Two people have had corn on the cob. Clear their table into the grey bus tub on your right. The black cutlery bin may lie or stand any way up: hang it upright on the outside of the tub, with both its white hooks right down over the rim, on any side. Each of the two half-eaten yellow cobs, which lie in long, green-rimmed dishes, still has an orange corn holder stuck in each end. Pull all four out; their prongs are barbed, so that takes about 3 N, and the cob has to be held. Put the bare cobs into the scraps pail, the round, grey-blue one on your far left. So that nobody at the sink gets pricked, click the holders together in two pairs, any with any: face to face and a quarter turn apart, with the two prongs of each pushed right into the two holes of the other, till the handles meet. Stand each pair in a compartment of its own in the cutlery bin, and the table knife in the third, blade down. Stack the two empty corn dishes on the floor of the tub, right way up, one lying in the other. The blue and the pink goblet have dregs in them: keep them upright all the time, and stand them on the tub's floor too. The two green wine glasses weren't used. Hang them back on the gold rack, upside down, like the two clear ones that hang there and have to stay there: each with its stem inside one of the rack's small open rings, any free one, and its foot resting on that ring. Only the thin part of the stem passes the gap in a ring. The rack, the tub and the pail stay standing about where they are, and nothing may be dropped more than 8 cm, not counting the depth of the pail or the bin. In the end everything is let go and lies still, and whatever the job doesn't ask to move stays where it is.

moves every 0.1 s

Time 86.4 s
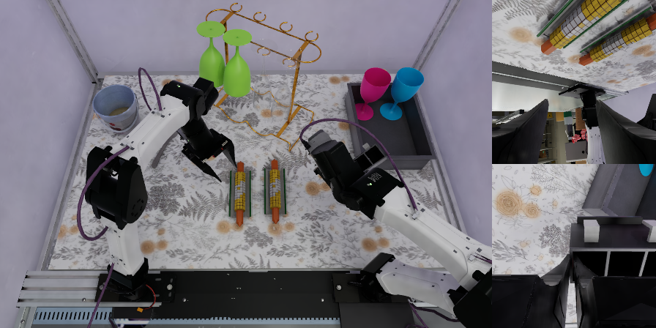C560 R564697359511569572576448539003 L487700360531594485573486567052

R526504504486514518497 L512520514524521509500
R524503505487514519497 L512521514523521509500
R523503506487514519497 L512522514523521509500
R521505508487514520497 L511523513523520510500
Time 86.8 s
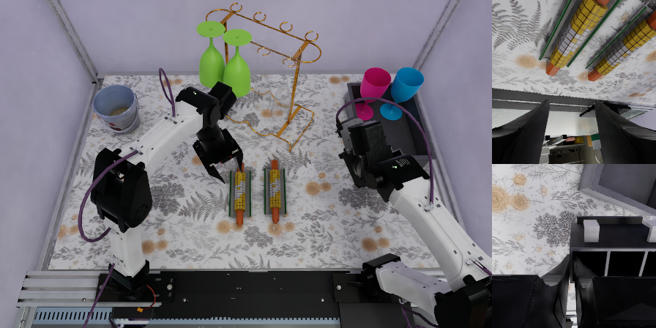C560 R576696360511578562590466527003 L490705361520598496587484547050

R520506509487514520497 L510524512523520510500
R519507509488514521497 L511522513523520510500
R519506510489515521497 L512519514524520509500
R516509513491513519497 L513516516525521508500
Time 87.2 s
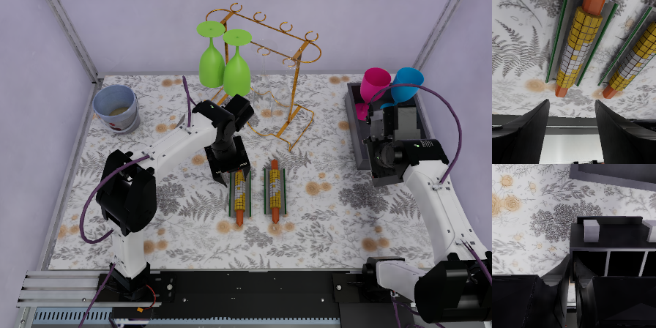C560 R585697363506585551598485512003 L492712360510599507596489526050

R514512516492512518497 L513516516525521508500
R505511513494507513497 L511509516520515505500
R500512515496504509497 L510507516518511502500
R497512516498501506497 L508506516516508500500
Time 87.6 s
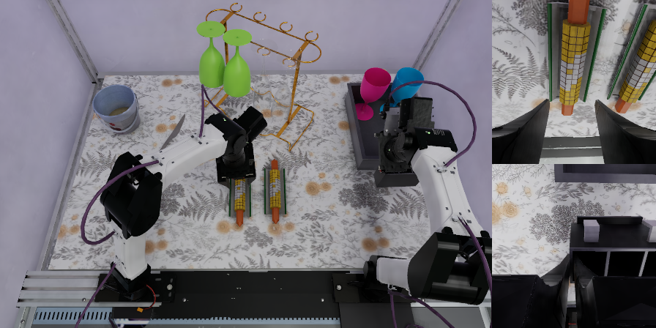C560 R589700365502589546600495504003 L494716361505598517599493509050

R498513519499501505497 L507509513514507500500
R500512520500501503497 L508506512513506500500
R501510520501501502497 L511501512513505498500
R501508519 L511501511511504498500
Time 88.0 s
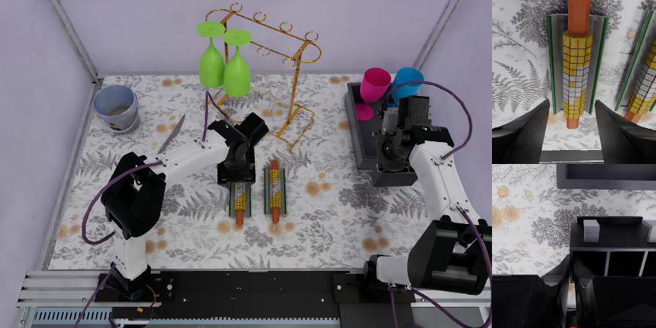C560 R588703367500590544600498505003 L494721362503597522600496504050

R501508517 L509503510510502497500
R501509516 L508503509509502497500
R501509516 L508505508508502497500
R501508514 L508502508508501497500
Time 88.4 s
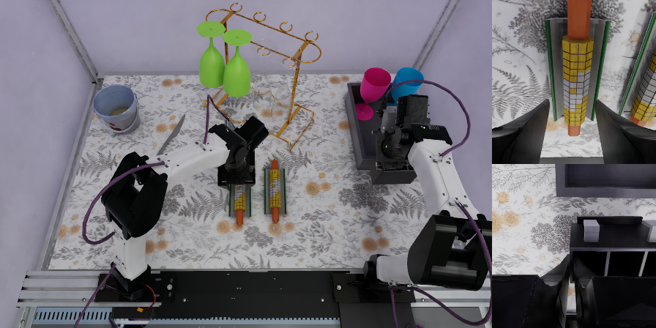C560 R588704369500589545600498505003 L494724362503597524600497502050

R501507512 L509499509508501497500
R500506510 L509497508508501497500
R500506510 L508497507507501497500
R500505508 L508497506507501498500
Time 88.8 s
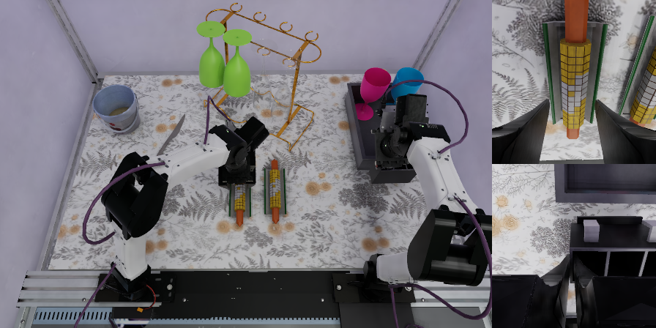C560 R589705371500590544600498505003 L494724363503597526600496502050

R500502506 L507497506507501498500
R500499504 L507496506506501498500
R500497502 L505495506505500497500
R500497501 L503494505503500498500
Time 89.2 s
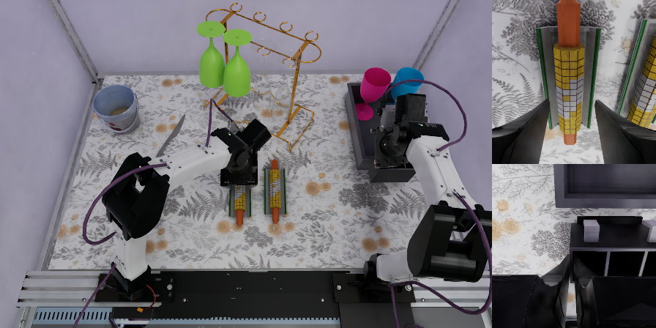C560 R589706372499589545600499504003 L496725364504596529600496500050

R500498500 L501494503
L501495501
L500496501
L500497501
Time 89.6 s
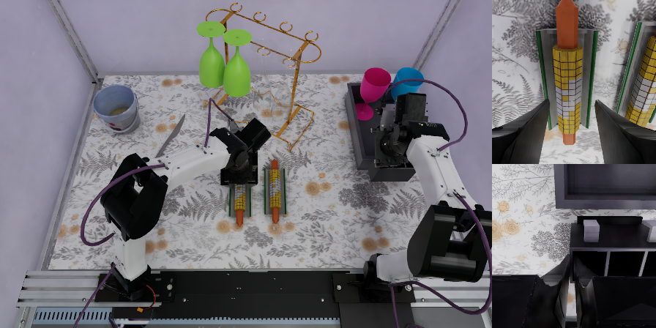C560 R589706372499589545600499504003 L496724364505595531600495500050

L500498500
hold
hold
hold
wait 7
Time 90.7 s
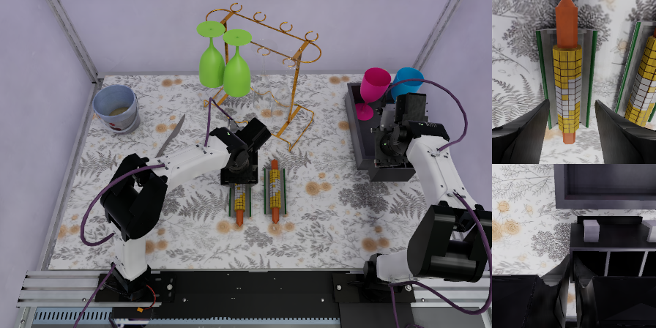C560 R589706372499589545600499504003 L496723364505595531600495500050

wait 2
R500500501 L501501499
R500499503499500500497 L500502499
R500498509498500500497 L500506497498499501491
R500497514496501501497 L499510496497499502491
R499500518495501501497 L498514495496499503494
R498503517493501501497 L498518495496499503500
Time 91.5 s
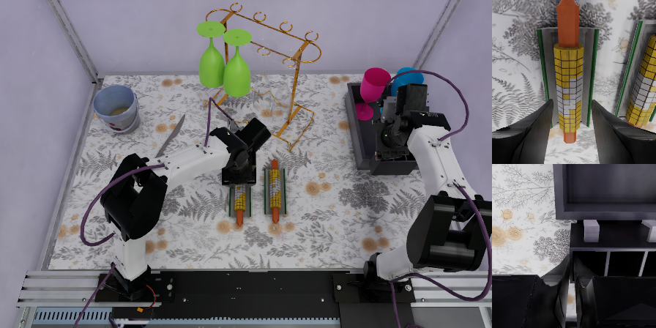C560 R589703377499590544600500503003 L496723364504595530600495500042

R498507512493500500497 L498522495495499504500
R498508509494500500497 L498525495494499505500
R498512507497500500497 L497526494494499505500
R497514506 L497525495494499505500
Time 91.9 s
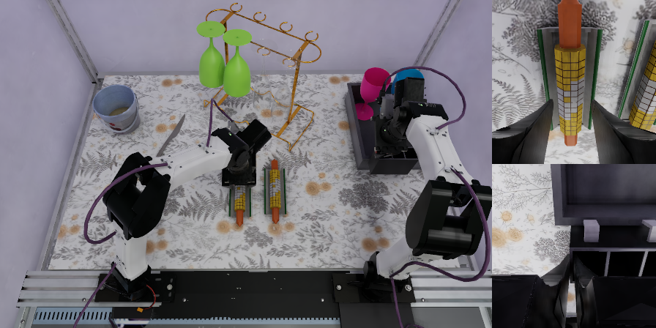C560 R589704379499592539600501502003 L495725364503596529600497500042

R497516505 L498521495495499504500
R497519505 L498518495496499503500
R498522504 L498518495496499503500
R498524504 L499517495496499503500
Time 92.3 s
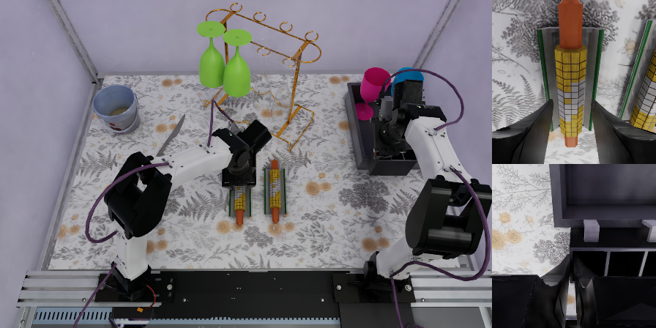C560 R589707379499592539600501502003 L495726363502596528600497500042

R498523503 L498517495496499503500
R498522502 L499516496496499503500
R498519502 L499511497498499502500
R498519501 L500505498
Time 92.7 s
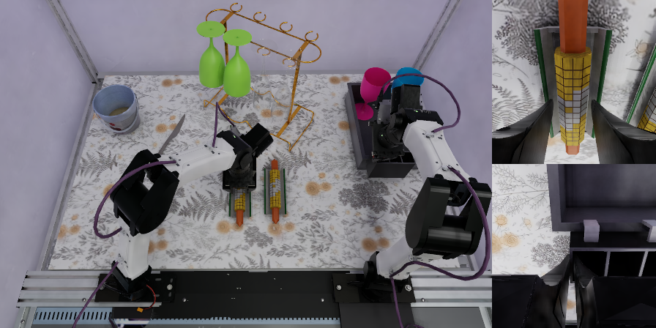C560 R589710379499592540600501502003 L495730363499597525600500500042

R499519499
R499518499
R499516499
R498514499
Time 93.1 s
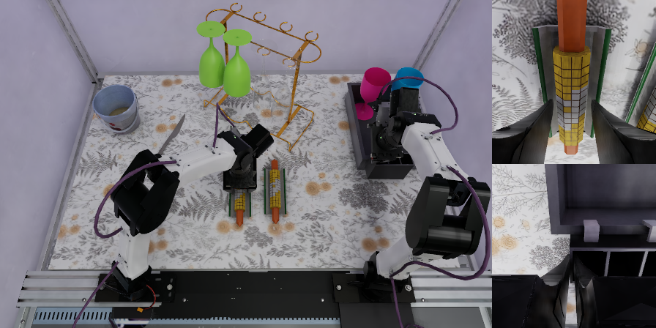C560 R589712379499592540600501502003 L495730362500597525600500501042

R498513499
R498512499
R499511499
R499511499
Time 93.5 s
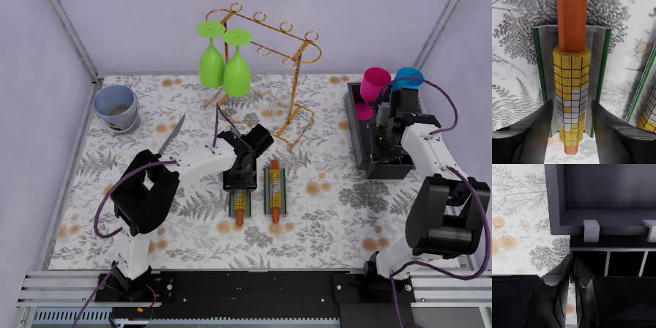C560 R589712379499592540600501502003 L495730362499597525600500501042

R499511499
R499510499
R499507499
R499505499
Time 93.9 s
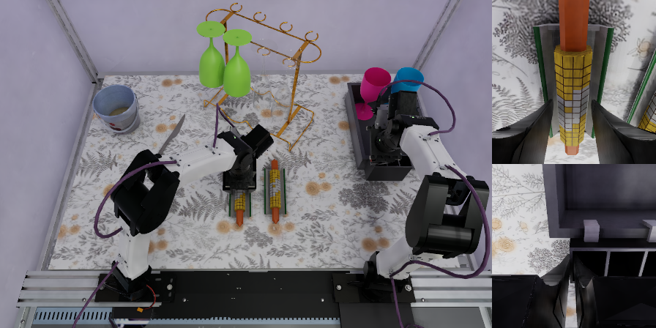C560 R589715379499592540600501502003 L495731362499597524600501501042

R499502499
hold
hold
hold
